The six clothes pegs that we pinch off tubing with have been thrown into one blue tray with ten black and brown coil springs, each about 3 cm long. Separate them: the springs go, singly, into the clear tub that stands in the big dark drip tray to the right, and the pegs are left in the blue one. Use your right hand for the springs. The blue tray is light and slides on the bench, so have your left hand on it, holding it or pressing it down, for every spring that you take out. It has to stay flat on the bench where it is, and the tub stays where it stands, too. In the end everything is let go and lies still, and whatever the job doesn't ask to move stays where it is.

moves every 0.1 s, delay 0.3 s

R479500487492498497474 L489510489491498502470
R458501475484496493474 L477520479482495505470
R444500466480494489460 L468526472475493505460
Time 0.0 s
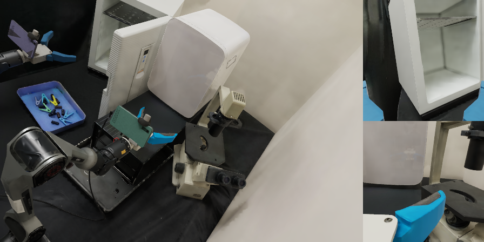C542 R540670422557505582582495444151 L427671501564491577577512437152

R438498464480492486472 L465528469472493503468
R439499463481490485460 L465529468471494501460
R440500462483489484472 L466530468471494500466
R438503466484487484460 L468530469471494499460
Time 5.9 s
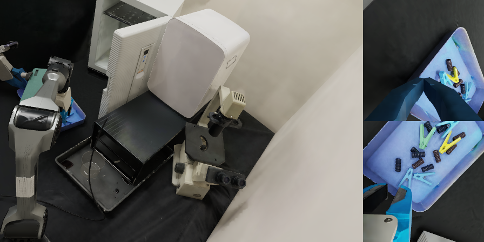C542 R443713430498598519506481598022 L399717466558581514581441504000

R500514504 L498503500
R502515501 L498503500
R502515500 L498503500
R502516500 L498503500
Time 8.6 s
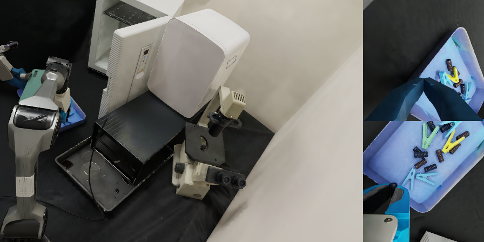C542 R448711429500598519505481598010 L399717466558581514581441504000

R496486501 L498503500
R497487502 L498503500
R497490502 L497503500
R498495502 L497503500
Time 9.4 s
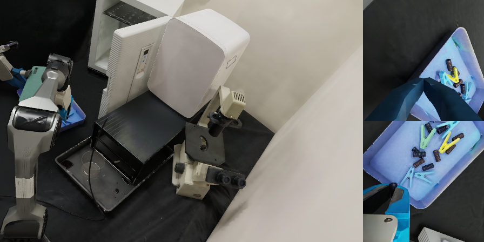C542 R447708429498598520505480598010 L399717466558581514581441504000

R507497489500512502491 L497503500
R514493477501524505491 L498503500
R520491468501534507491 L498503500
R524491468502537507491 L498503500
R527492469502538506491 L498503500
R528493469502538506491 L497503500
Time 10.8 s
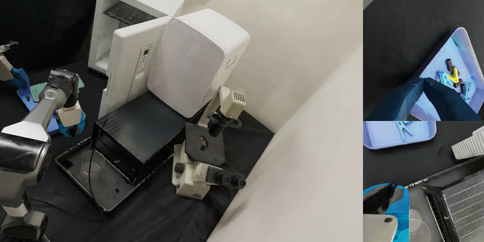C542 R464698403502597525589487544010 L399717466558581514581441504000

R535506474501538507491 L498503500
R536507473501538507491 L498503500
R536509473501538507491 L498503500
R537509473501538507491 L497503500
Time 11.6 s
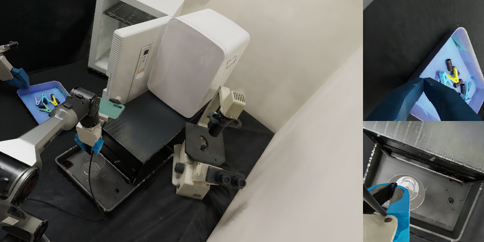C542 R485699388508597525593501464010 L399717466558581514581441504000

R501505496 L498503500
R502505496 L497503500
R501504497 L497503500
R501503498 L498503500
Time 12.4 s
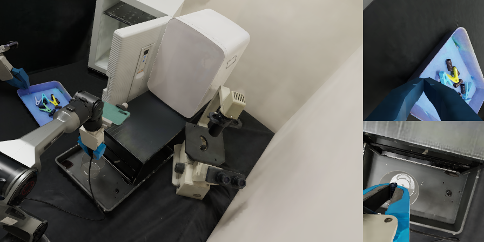C542 R486700386508597523592502460010 L399717466558581514581441504000

L497503500
L498503500
L498503500
L498503500
R501514500495500501491 L497503500
R501527499491500503491 L497503500
R501533501491500503491 L498503500
R501530503493499503491 L498503500
R502525505497499501491 L498503500
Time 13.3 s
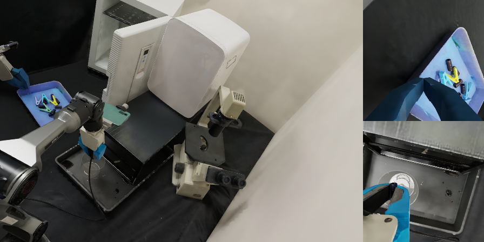C542 R486703386507598520592501460010 L399717466558581514581441504000

R502524504 L497503500
R501516502499500501514 L497503500
R500509501499500501507 L498503500
R500504500 L498503500
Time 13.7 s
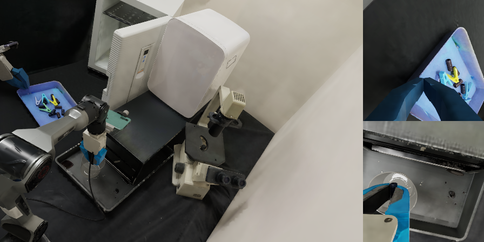C542 R487712387505599515592501460010 L399717466558581514581441504000

R499503500 L498503500
R498503500 L497503500
R498503499 L497503500
R498502500 L498503500
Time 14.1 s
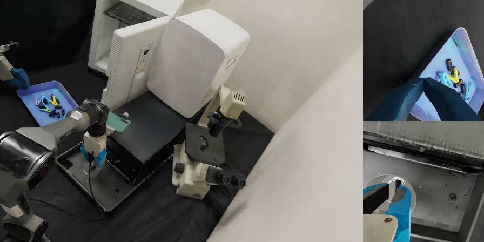C542 R487714387505599515591501460017 L399717466558581514581441504000

R498485499501499500500 L498503500
R498469498502499499500 L498503500
R489456504506497497500 L497503500
R481449513511495496500 L497503500
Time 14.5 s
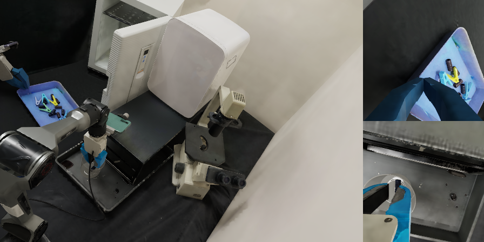C542 R487714387505599514592501460017 L399717466558581514581441504000

R462462525510490497500 L498503500
R450475532506487499500 L498503500
R443488537503485499500 L498503500
R443495539502485500500 L498503500
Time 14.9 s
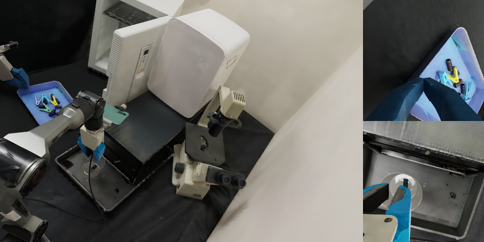C542 R482702391506597522594502465017 L399717466558581514581441504000

R444504540501486500504 L497503500
R446508543501486500500 L497503500
R447511546502486500500 L498503500
R447513549503486500500 L498503500
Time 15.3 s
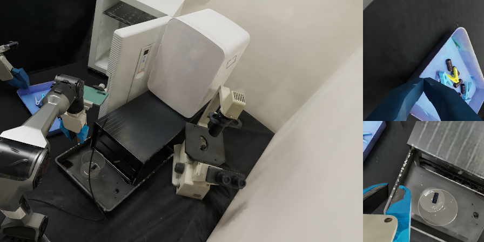C542 R462701403501597524599503483019 L399717466558581514581441504000

R448514549503486500500 L498503500
R447515549503485500500 L498503500
R456511541503487500500 L497503500
R464507533503489500500 L497503500
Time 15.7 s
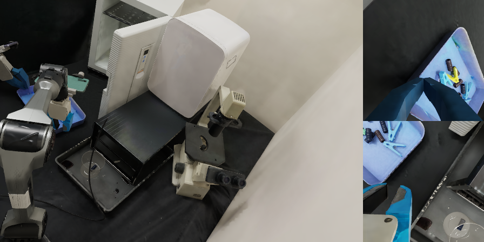C542 R445707417497597524600503499020 L399717466558581514581441504000

R477501520503494500500 L498503500
R487497511502497501500 L498503500
R493494506 L498503500
R495493505 L497503500
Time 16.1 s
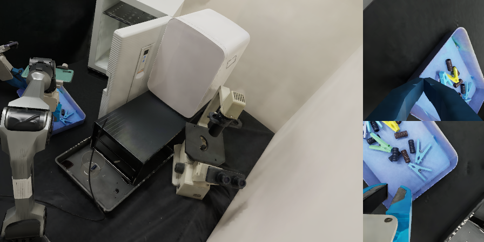C542 R433713427495597524599502512020 L399717466558581514581441504000

R497494503 L497503500
R497495502 L497503500
R497496501 L498503500
R498496501 L498503500
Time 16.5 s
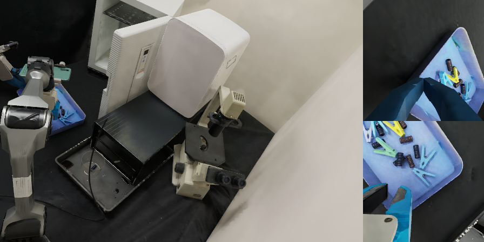C542 R432712429494597525599503512020 L399717466558581514581441504000

R499497501 L498503500
L498503500
L498503500
L497503500
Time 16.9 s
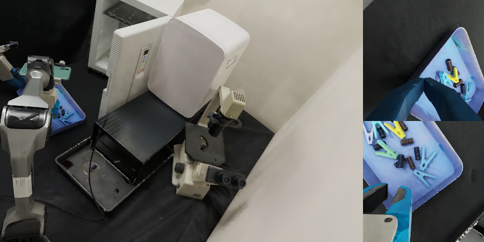C542 R432712429494596526599503513020 L399717466558581514581441504000

L497503500
L498503500
L498503500
L498503500
R500500510501496499500 L497503500
R499501521501492498500 L497503500
R499503528501490497500 L497503500
R500507530500490497500 L498503500
R502513523499493498500 L498503500
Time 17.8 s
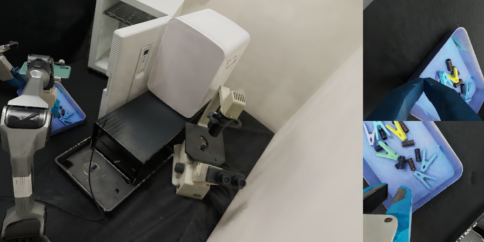C542 R431711432493596527599502517020 L399717466558581514581441504000

R503518516498497499500 L498503500
R503519508 L498503500
R504517503 L498503500
R504515501 L497503500
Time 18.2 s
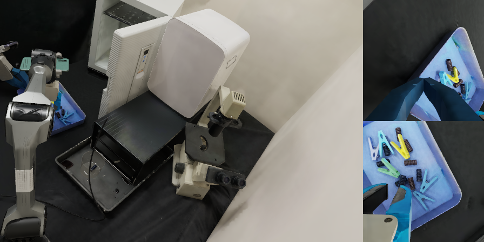C542 R430713441493596527597500526020 L399717466558581514581441504000

R503514502 L497503500
R503517502 L497503500
R503519501 L498503500
R504521499 L498503500
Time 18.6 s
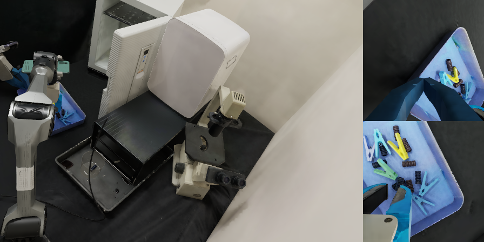C542 R430716441493596526597500526020 L399717466558581514581441504000

R504522498 L498503500
R504516499 L498503500
R503510501 L497503500
R503505502 L497503500
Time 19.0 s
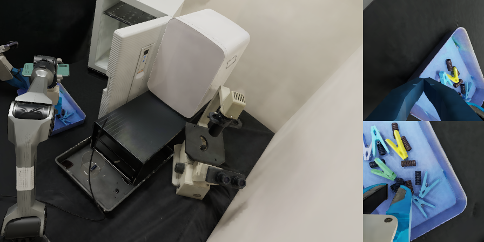C542 R430721441493596525596500526020 L399717466558581514581441504000

R503504502 L497503500
R503503502500501500480 L498503500
R503504502500501500480 L498503500
R503504502500501500493 L498503500
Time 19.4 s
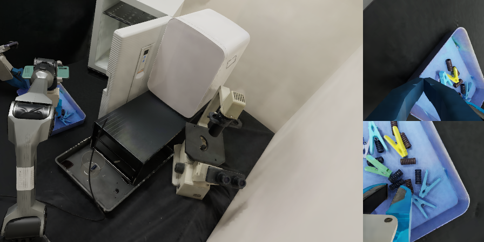C542 R430722441493597525596500526020 L399717466558581514581441504000

R503504502 L498503500
R503504502 L498503500
R503503502 L497503500
R502489502501499499500 L497503500
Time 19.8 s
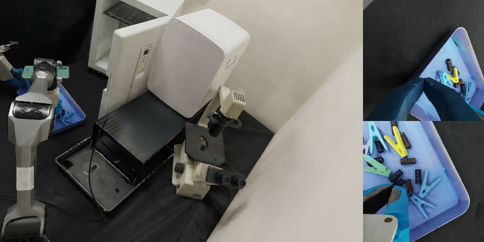C542 R430722441493597525596500526000 L399717466558581514581441504000

R500476502501498499500 L497503500
R501467493501497499500 L498503500
R503463482500496499500 L498503500
R507466467499497499500 L498503500
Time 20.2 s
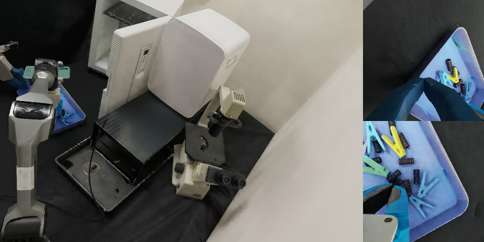C542 R431721442493596526597500526000 L399717466558581514581441504000

R510471456 L498503500
R507484464 L498503500
R504493478 L497503500
R501498490 L497503500
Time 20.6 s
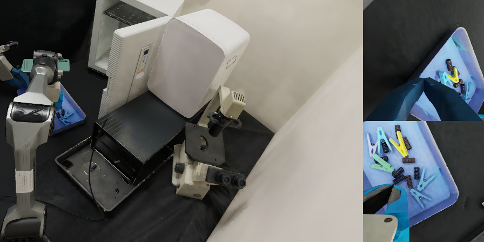C542 R433709435493596527596499529000 L399717466558581514581441504000

R501499493 L498503500
R500499493 L498503500
R500499493 L498503500
R500499494 L497503500
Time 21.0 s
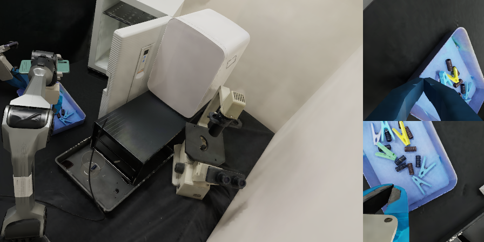C542 R433708431493596526596499529000 L399717466558581514581441504000

R500499496 L497503500
R500500498 L497503500
L498503500
L498503500
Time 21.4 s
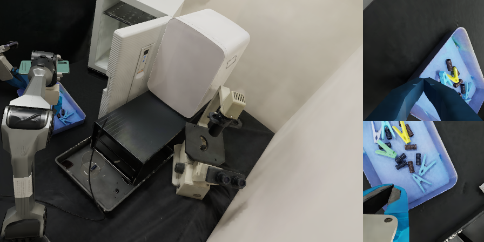C542 R434707430493596526596499529000 L399717466558581514581441504000

L498503500
R497504503500509503519 L498503500
R494507506499519506519 L498503500
R492511510498527508512 L497503500
R492514513498529509500 L497503500
R493514515499530509500 L497503500
